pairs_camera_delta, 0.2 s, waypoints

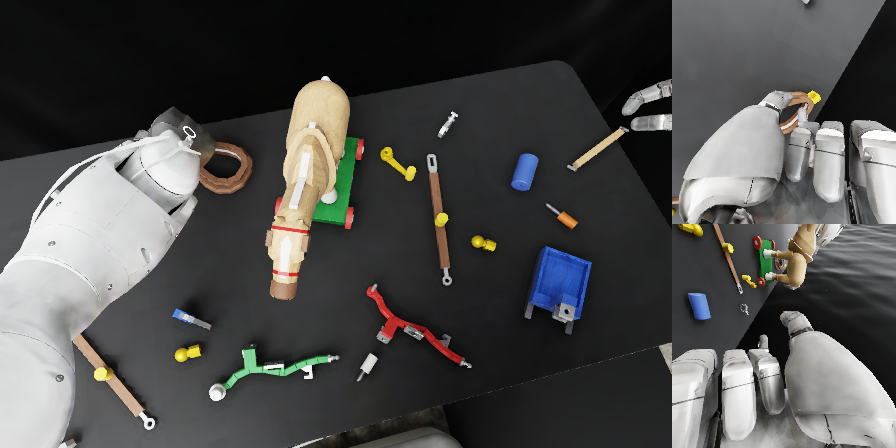R 384 -134 558, -87 18 46, -32 50 -80, 40, tips -43 -76 196, -40 -125 196, -18 -80 94, 2 -81 88, 23 -81 82. L -253 -98 733, -48 14 87, 26 -92 29, 23, tips -39 84 193, -39 116 194, -17 77 97, 3 78 91, 24 78 85. Camera 727, 0 -34 -94

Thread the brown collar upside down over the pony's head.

R: position x=+0 y=+0 z=+0 rotation rx=-0.1 ry=+0.0 rz=+0.0 | L: position x=+39 y=+5 z=+6 rotation rx=-2.4 ry=+5.6 rz=-11.1 grip=+1
